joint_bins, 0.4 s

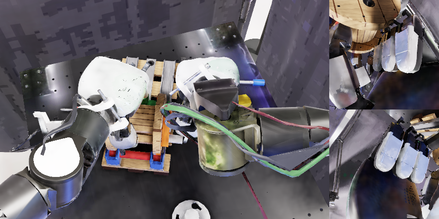R joints -10 -85 58 118 81 -148, 454 -51 109, 12 46 -88, -90 42 10, 10, tips 33 87 68, 33 51 73, 25 75 6, 39 75 -6, 52 74 -22. L joints 19 -68 59 93 19 -26, 489 38 116, 2 -39 -92, 91 -37 17, 45, tips 22 -104 71, 21 -32 73, 23 -72 9, 39 -70 -3, 56 -67 -12. Camera 171 74 698, 47 -14 -87, -29 -96 0

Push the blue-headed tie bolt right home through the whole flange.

114 114 121 87 153 145 0 128 128 128 128 128 128 128 128 128 128 128 128 128 128 128 128 128 129 128 128 129 0 128 128 128 128 128 128 128 128 128 128 128 128 128 128 128
